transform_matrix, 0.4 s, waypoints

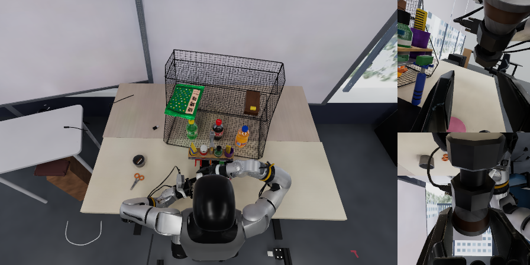R 183 44 207, 4 85 -53, -100 3 -3, 34. L 186 17 143, 27 -92 29, -95 -19 26, 42. Camera -150 38 1027, 55 1 -83, 0 -100 -1
right matrix: 0.013 -0.999 0.041 0.183 -0.530 0.027 0.848 0.044 -0.848 -0.033 -0.529 0.207; gripper: 0.034
left matrix: 0.187 -0.946 0.266 0.186 0.346 -0.190 -0.919 0.017 0.919 0.264 0.292 0.143; gripper: 0.042

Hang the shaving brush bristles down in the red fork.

right matrix: -0.065 -0.905 -0.421 0.144 -0.362 -0.372 0.855 0.041 -0.930 0.208 -0.303 0.297; gripper: 0.000
left matrix: 0.189 -0.944 0.271 0.180 0.352 -0.193 -0.916 0.066 0.917 0.268 0.296 0.127
